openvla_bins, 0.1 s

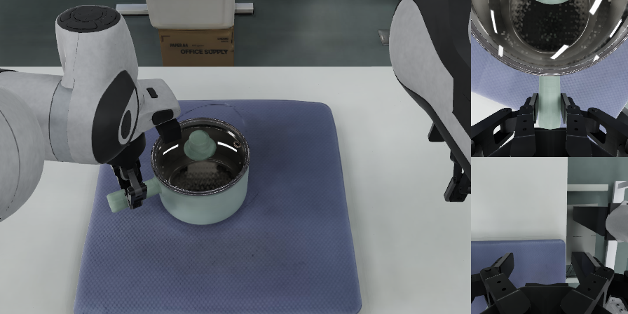R 252 10 673, 0 64 77, -2 77 -64, 85. L -164 53 876, 0 63 77, 45 69 -56, 28. Camera 839, 0 -63 -77

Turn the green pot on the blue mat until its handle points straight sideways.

128 128 128 128 128 128 255 126 121 134 128 140 143 0
